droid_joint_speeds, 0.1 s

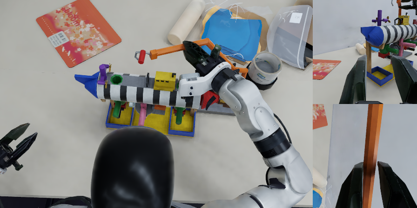R joints -55 -64 16 -13 -7 1 27, 382 -82 310, 77 64 -3, 7 -3 100, 15. L joints 8 47 40 7 -61 0 -77, 224 275 190, 69 -69 21, -70 -71 0, 28. Camera -101 -28 893, 50 1 -87, 3 -100 0

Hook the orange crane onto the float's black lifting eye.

[0.01, 0.00, 0.16, -0.19, -0.26, 0.11, -0.04, 1.00, 0.00, 0.00, 0.00, 0.00, 0.00, 0.00, 0.00, 0.66]
